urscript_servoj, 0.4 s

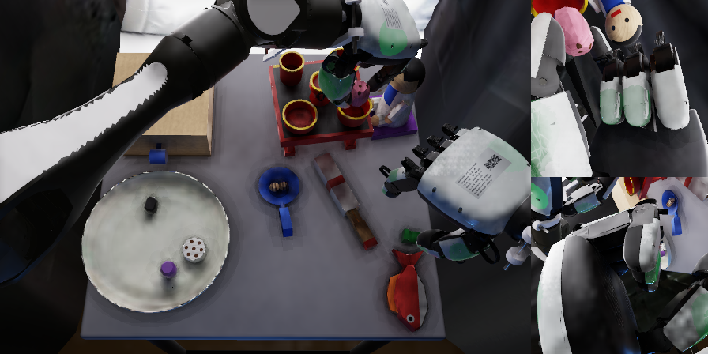R joints -58 -31 42 -5 54 -59, 364 -173 129, -20 69 -69, -76 -55 -33, 51, tips 36 108 76, 38 32 83, 11 74 12, 24 73 -4, 37 72 -19. L joints 3 -110 114 134 -36 -58, 525 -123 136, -49 -29 -82, 50 -87 0, 26, tips 50 -99 59, 49 -48 63, 29 -76 1, 46 -71 -7, 57 -73 -27. Camera 149 0 702, 41 0 -91, 0 -100 0
servoj([-1.0143, -0.5472, 0.7313, -0.0819, 0.9407, -1.0301]) # right
rq_move(116) # right
set_thumb([0.036, 0.108, 0.076]) # right
set_index([0.038, 0.032, 0.083]) # right
set_middle([0.011, 0.074, 0.012]) # right
set_ring([0.024, 0.073, -0.004]) # right
set_little([0.037, 0.072, -0.019]) # right
servoj([0.0562, -1.9190, 1.9897, 2.3325, -0.6229, -1.0181]) # left
rq_move(187) # left
set_thumb([0.050, -0.099, 0.059]) # left
set_index([0.049, -0.048, 0.063]) # left
set_middle([0.029, -0.076, 0.001]) # left
set_ring([0.046, -0.071, -0.007]) # left
set_little([0.057, -0.073, -0.027]) # left

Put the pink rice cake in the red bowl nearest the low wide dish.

rq_move(103) # right
set_index([0.038, 0.033, 0.083]) # right
servoj([0.0876, -1.9221, 2.0018, 2.2794, -0.6102, -0.9687]) # left
rq_move(216) # left
set_thumb([0.050, -0.100, 0.059]) # left
